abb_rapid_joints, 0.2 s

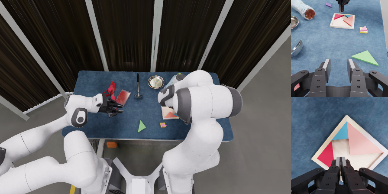R joints 10 6 -9 -153 3 158 90, 418 -244 62, -1 0 -100, -69 72 1, 1. L joints 116 80 -72 -166 59 148 13, 349 123 146, 17 -80 -57, -98 -21 0, 28. Camera -169 -37 1127, 53 -1 -85, 1 -100 1
T_ROB_R: MoveAbsJ [10.2,5.8,-8.9,-152.6,2.6,158.1,90.3], vmax, fine, tool0;
T_ROB_R: g_MoveTo 1.3;
T_ROB_L: MoveAbsJ [116.3,79.5,-72.1,-166.0,59.1,147.6,12.5], vmax, fine, tool0;
T_ROB_L: g_MoveTo 28.1;

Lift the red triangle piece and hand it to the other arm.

T_ROB_R: MoveAbsJ [9.7,7.4,-9.1,-151.1,3.4,158.2,90.3], vmax, fine, tool0;
T_ROB_R: g_MoveTo 0.0;
T_ROB_L: g_MoveTo 28.0;
